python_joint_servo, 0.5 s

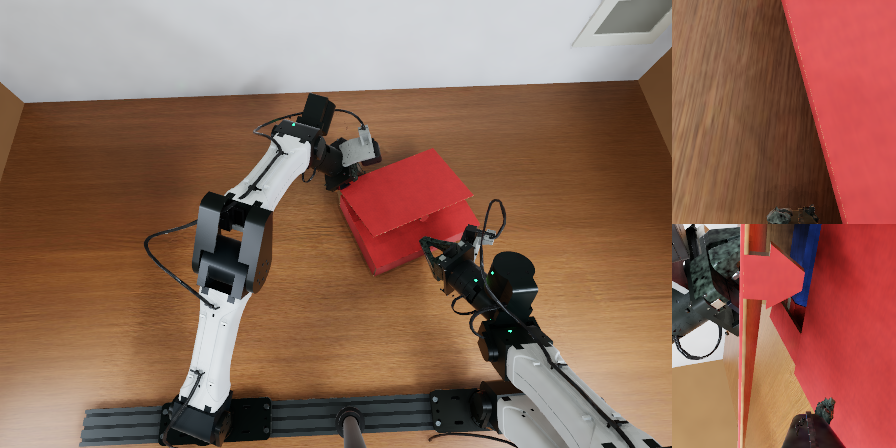R joints 2 64 9 30 -28 75, 295 -155 117, 78 50 -37, -28 -24 -93, 0. L joints -22 145 120 -45 37 55, 484 -47 38, 4 -66 -75, -99 -11 4, 0. Camera 68 20 797, 37 -1 -93, -4 -100 -1
right.servo_j([0.043, 1.113, 0.165, 0.522, -0.486, 1.316])
right.gripper.move(0.000)
left.servo_j([-0.376, 2.528, 2.102, -0.785, 0.646, 0.963])
left.gripper.move(0.000)

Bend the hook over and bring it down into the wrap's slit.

right.servo_j([0.065, 1.277, 0.160, 0.723, -0.515, 1.360])
